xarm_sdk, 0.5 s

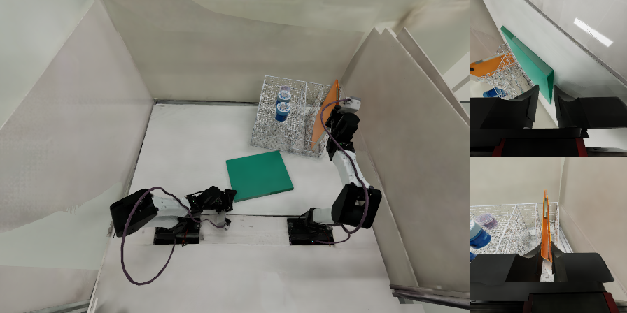R 448 -408 288, 96 -26 -6, -26 -97 0, 14. L 144 57 24, 23 -75 -62, -14 61 -78, 31. Camera -164 51 966, 49 -1 -87, 0 -100 1
right.set_servo_cartesian([448.4, -407.7, 287.9, 177.7, -86.3, -12.9])
right.set_gripper_position(137)
left.set_servo_cartesian([144.5, 56.6, 24.5, -128.3, 2.0, -164.8])
left.set_gripper_position(300)

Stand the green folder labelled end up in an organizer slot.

right.set_servo_cartesian([448.4, -407.7, 284.0, 179.6, -84.9, -14.7])
right.set_gripper_position(0)
left.set_servo_cartesian([146.1, 54.2, 27.9, -127.4, 2.1, -164.4])
left.set_gripper_position(305)
